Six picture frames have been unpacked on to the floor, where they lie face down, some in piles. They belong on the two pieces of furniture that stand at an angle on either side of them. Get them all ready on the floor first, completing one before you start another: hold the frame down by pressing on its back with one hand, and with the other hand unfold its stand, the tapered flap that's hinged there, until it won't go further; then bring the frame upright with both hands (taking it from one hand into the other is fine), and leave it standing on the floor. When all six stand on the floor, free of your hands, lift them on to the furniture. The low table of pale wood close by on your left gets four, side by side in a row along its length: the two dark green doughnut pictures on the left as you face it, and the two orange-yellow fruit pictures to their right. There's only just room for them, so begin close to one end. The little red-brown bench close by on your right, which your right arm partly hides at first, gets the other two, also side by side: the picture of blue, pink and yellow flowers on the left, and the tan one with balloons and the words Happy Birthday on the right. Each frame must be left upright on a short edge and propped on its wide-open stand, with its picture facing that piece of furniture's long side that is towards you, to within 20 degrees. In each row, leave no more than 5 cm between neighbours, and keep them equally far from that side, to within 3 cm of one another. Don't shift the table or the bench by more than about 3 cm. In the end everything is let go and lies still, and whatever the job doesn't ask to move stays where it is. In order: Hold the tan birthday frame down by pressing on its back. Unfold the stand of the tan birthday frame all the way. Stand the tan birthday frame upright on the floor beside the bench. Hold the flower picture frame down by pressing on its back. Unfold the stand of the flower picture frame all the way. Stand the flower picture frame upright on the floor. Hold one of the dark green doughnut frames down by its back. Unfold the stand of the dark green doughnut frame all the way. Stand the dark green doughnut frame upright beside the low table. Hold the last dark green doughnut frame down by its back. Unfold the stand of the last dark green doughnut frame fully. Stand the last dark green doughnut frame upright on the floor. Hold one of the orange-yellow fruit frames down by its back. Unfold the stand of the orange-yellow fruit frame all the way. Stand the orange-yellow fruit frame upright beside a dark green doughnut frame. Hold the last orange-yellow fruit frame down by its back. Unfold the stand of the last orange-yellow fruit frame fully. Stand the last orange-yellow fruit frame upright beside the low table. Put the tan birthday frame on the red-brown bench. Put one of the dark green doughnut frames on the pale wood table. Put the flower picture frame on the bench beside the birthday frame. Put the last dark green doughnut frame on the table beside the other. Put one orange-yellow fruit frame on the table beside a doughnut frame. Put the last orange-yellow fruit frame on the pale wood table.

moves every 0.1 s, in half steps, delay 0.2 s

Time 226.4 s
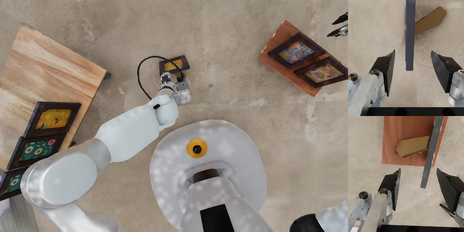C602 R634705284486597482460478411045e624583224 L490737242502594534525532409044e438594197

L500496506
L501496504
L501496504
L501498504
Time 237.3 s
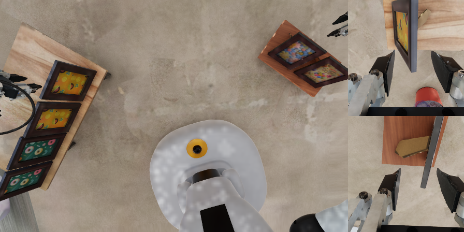C602 R634705284486597482460478411045e624583224 L391658239507600499414507551044e425552166

L499496502
L499496502
L499496502
L499496502
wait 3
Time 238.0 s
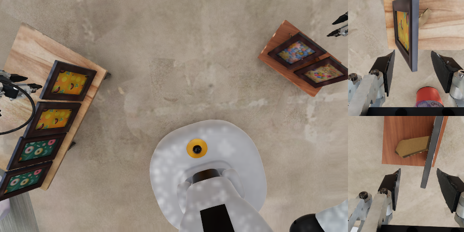C602 R634705284486597482460478411045e624583224 L392658239507600499415507552044e425552166

hold
hold
hold
hold
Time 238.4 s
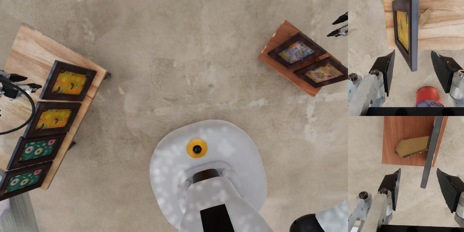C602 R634705284486597482460478411045e624583224 L392657239507600499415507552044e425551166

hold
hold
hold
hold
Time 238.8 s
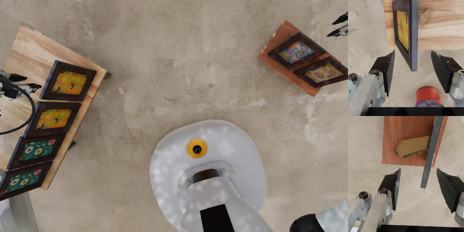C602 R634705284486597482460478411045e624583224 L392657239507600499415507552044e425551166

hold
hold
hold
